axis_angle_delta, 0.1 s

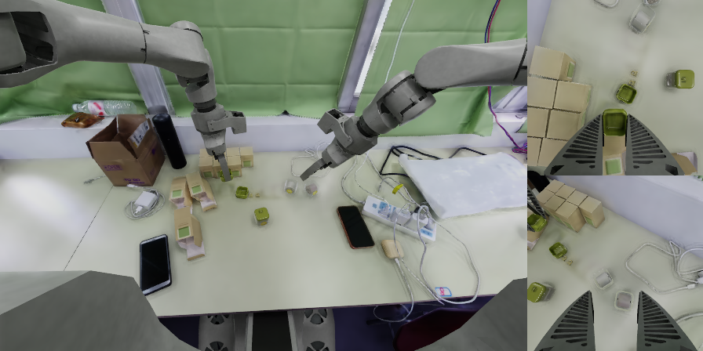R 362 -142 116, 28 31 -91, 63 -77 -7, 76. L 376 144 91, -6 -10 -99, -95 -30 9, 39. Base. Head 0 48. Camera -114 25 619, 67 -1 -74, 0 -100 1

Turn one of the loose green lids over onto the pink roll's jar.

right position: 0.1 0.7 1.6; rotation: 0.64 -0.50 0.59 8.0; gripper: 7.8
left position: -0.1 -1.2 1.7; rotation: -0.77 0.46 0.45 7.9; gripper: 3.3
base: 0.0 0.0 0.0
head: 0.0 -0.1
